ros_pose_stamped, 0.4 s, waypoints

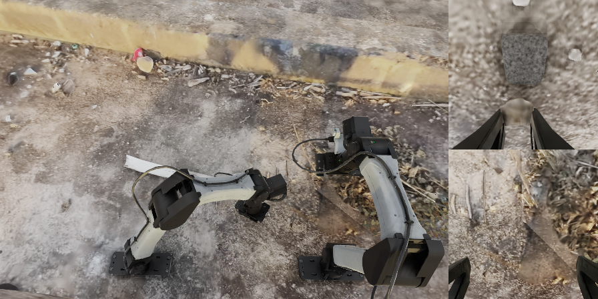R 264 -315 204, 33 0 -94, 1 -100 0, 97. L 165 -58 33, -1 0 -100, -50 -86 1, 26. Camera -166 5 941, 56 4 -83, 3 -100 -3
right_pose: {position: {x: 0.2639, y: -0.3149, z: 0.2041}, orientation: {x: -0.986, y: -0.004, z: -0.167, w: 0.000}}
right_gripper: {position: 0.0975}
left_pose: {position: {x: 0.1652, y: -0.0584, z: 0.0333}, orientation: {x: 0.965, y: -0.261, z: -0.007, w: 0.002}}
left_gripper: {position: 0.0263}

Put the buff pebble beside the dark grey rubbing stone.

right_pose: {position: {x: 0.2638, y: -0.3149, z: 0.2040}, orientation: {x: -0.986, y: -0.004, z: -0.167, w: 0.000}}
right_gripper: {position: 0.0982}
left_pose: {position: {x: 0.1648, y: -0.0557, z: 0.0125}, orientation: {x: 0.966, y: -0.260, z: -0.010, w: -0.002}}
left_gripper: {position: 0.0000}
